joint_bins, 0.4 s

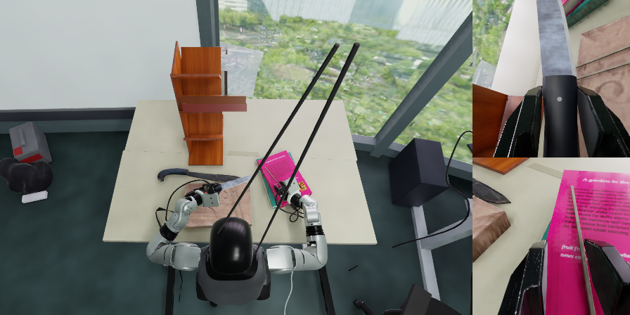R joints -18 -51 -5 -3 38 30 36, 339 -182 84, 73 55 -41, 59 -80 -1, 28. L joints -23 45 -11 -43 9 27 -47, 292 71 137, 64 -66 -40, -66 -19 -73, 27. Camera -176 2 1170, 51 0 -86, 3 -100 2

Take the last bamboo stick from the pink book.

127 132 133 140 121 117 132 90 128 128 128 128 128 128 128 0
